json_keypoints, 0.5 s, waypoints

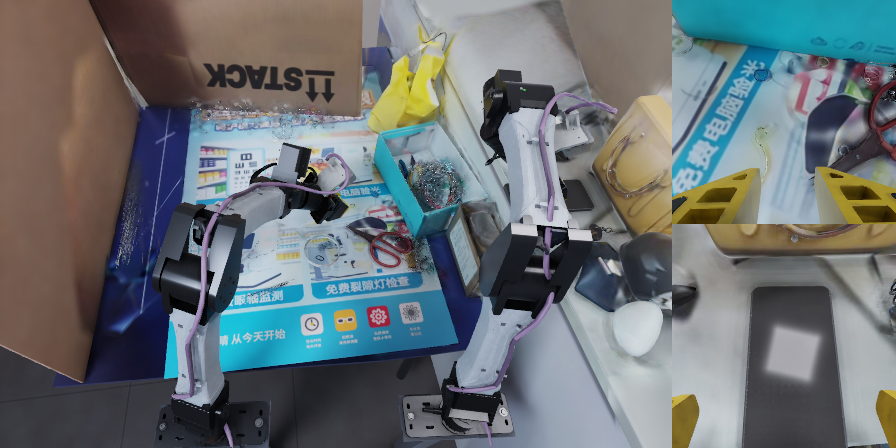R 364 -404 266, 2 -73 -69, -100 -5 2, 94. L 452 -27 89, 36 -67 -65, -88 -48 0, 28. Camera -114 12 837, 56 -3 -83, -4 -100 1
{"right": {"points": [361.0, -316.9, 348.2, 420.7, -401.2, 264.8, 307.0, -407.1, 267.1]}, "left": {"points": [408.3, 53.6, 166.4, 431.1, -38.2, 88.8, 473.0, -15.4, 88.7]}}

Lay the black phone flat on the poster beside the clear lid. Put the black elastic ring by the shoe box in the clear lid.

{"right": {"points": [360.3, -316.6, 350.3, 420.9, -401.0, 267.4, 306.7, -406.9, 268.8]}, "left": {"points": [460.3, 2.7, 169.0, 474.2, -82.3, 82.1, 517.0, -61.0, 81.2]}}
